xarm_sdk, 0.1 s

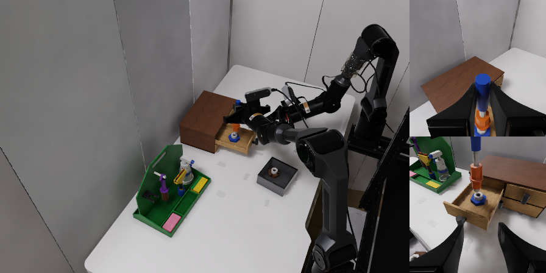R 321 -131 129, 78 44 -44, 49 -87 0, 45. L 425 -66 222, 71 -63 -30, -67 -75 -1, 16. Camera 95 842 1046, 32 -63 -71, -89 -45 0
right.set_servo_cartesian([320.6, -130.5, 128.6, 179.7, -64.0, 29.5])
right.set_gripper_position(386)
left.set_servo_cartesian([424.9, -66.3, 222.3, -177.9, -72.8, -43.8])
left.set_gripper_position(134)

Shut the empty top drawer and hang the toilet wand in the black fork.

right.set_servo_cartesian([323.2, -127.2, 134.0, 180.4, -65.4, 29.1])
right.set_gripper_position(393)
left.set_servo_cartesian([427.4, -67.2, 222.3, -178.8, -73.2, -42.8])
left.set_gripper_position(0)
